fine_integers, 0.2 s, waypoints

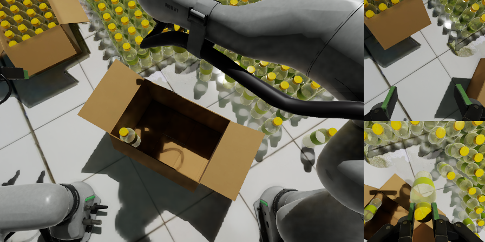R 501 -12 364, 3 -1 -100, 31 -95 2, 30. L 343 445 370, 44 -2 -90, 3 -100 4, 90. Camera 57 -47 925, 28 3 -96, 2 -100 -3
50065,-1176,36360,30850,4863,435,3005,34316,44540,36997,30314,644,7024,9026

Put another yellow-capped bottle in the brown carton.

43736,4317,39267,31048,4895,-112,27,34318,44539,37002,30314,645,7025,9026
